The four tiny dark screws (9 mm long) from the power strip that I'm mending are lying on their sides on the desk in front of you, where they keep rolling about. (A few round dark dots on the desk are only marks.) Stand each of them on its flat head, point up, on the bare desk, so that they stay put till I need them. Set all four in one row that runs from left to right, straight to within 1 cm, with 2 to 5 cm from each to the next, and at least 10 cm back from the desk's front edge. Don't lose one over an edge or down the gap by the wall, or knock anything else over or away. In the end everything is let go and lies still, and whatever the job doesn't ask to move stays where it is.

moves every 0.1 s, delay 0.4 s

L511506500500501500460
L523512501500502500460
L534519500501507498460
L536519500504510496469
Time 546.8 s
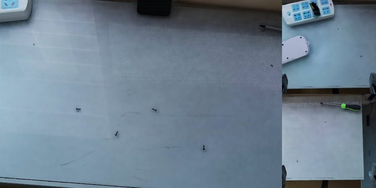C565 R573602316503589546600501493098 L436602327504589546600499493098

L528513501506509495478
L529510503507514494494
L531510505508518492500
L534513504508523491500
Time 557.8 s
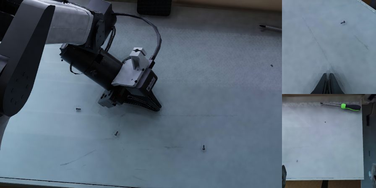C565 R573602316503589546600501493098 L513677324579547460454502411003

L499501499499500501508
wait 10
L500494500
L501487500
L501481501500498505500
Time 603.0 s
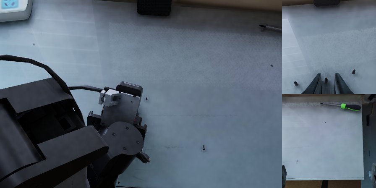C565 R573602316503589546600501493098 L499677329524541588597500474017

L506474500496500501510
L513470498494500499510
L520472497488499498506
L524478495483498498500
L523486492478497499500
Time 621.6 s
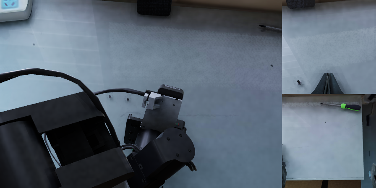C565 R573602316503589546600501493098 L516677328524541588597500474003

L502500501500500500515
L502500501500500500515
L502500500499500500509
hold
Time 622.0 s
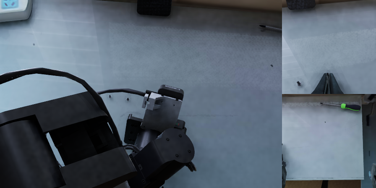C565 R573602316503589546600501493098 L516677328523540589597501474003

hold
hold
L502490501
L503480502
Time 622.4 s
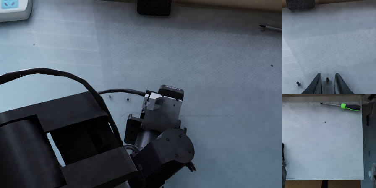C565 R573602316503589546600501493098 L516677328524539589597501474017

L500468501
L498456502
L486441503500500496500
L472435502497499496500
L456439499492498498500
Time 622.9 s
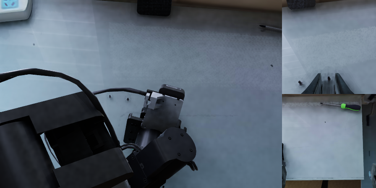C565 R573602316503589546600501493098 L515677328522543588596505474017

L450446496488497500500
L444460492483498502500
L442468489479498504500
L450471490480499502500
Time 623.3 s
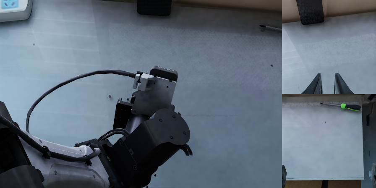C565 R573602316503589546600501493098 L508657330521543588597500476017

L459473489483500501500
L465477488484501501500
L477482490489503500500
L478477492491502499500
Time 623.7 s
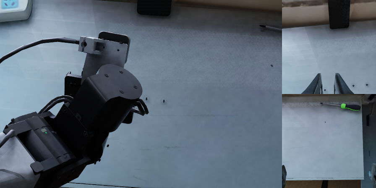C565 R573602316503589546600501493098 L488644330513557581599500484017

L475472494492502498500
L468464497493500497500
L478466498497501496500
L480468496496503497500
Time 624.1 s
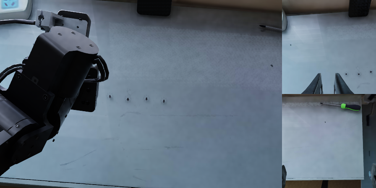C565 R573602316503589546600501493098 L476642328509571570599502485017

L477470495495503498500
L469465497494502498500
L478471499497502498500
L480474497496503498500
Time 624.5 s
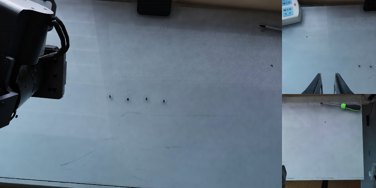C565 R573602316503589546600501493098 L466637327506579562599501489017

L478475496495504499500
L471469498496502499500
L477470500499503499500
L484474498500504499500
